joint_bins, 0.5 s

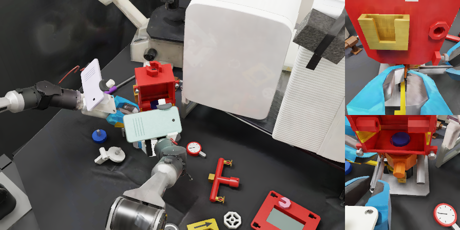R joints 18 91 -51 78 29 40, 390 -15 99, 52 61 -60, 75 -66 -2, 13. L joints -7 90 -53 -76 30 -129, 441 63 99, 62 -60 -50, -70 -72 0, 9. Camera -191 -482 1119, 53 34 -78, 54 -84 0

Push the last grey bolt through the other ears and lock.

129 130 126 127 127 130 0 128 128 128 128 128 128 0
